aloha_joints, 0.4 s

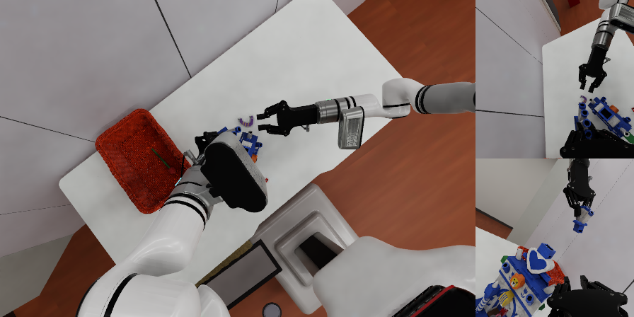R joints 63 83 -27 61 -94 -73 -19, 461 -60 235, 50 86 -11, 71 -34 62, 23. L joints -69 -90 -111 -77 -59 108 -123, 464 57 360, 36 -49 -79, -90 3 -43, 12. Camera 381 80 825, 8 -6 -100, -61 -79 0
[-1.208, -1.570, -1.931, -1.341, -1.025, 1.888, -2.150, 0.19, 1.094, 1.440, -0.479, 1.060, -1.649, -1.269, -0.331, 0.37]

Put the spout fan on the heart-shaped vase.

[-1.227, -1.622, -1.937, -1.377, -0.980, 1.944, -2.431, 0.00, 1.087, 1.439, -0.490, 1.075, -1.638, -1.242, -0.342, 0.38]
